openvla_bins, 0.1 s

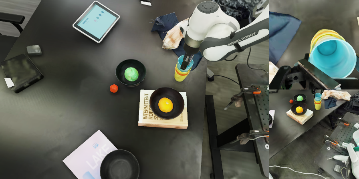R 256 -137 985, -1 44 90, -40 82 -41, 80. Camera 976, 0 -44 -90

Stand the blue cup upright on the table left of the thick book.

128 128 128 128 128 128 113
